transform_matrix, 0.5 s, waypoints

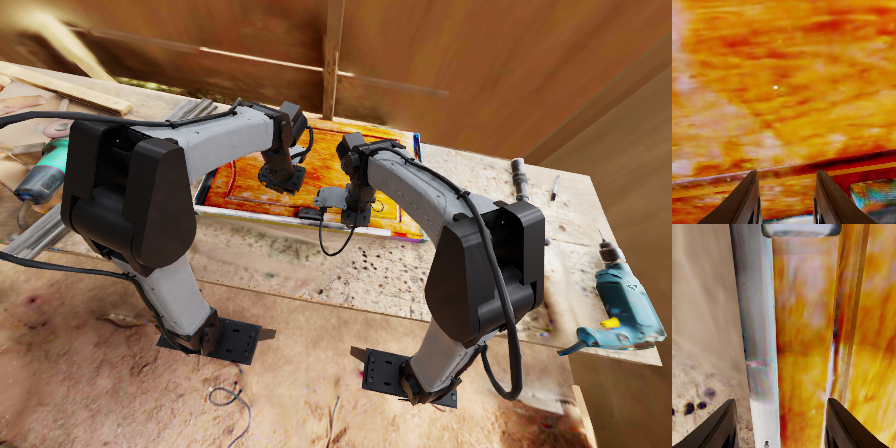R 339 -35 72, 4 2 -100, 100 7 4, 45. L 381 154 76, 11 -1 -99, -7 -100 1, 29. Camera 49 1 601, 45 1 -90, 18 -98 9
right matrix: -0.072 0.997 0.041 0.339 0.997 0.071 0.015 -0.035 0.012 0.042 -0.999 0.072; gripper: 0.045
left matrix: 0.992 -0.071 0.105 0.381 -0.070 -0.997 -0.015 0.154 0.106 0.007 -0.994 0.076; gripper: 0.029

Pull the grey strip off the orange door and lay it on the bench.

right matrix: -0.075 0.997 -0.003 0.330 0.997 0.075 0.000 -0.037 0.000 -0.003 -1.000 0.065
left matrix: 0.995 -0.062 0.079 0.378 -0.062 -0.998 -0.007 0.153 0.079 0.002 -0.997 0.071; gripper: 0.028
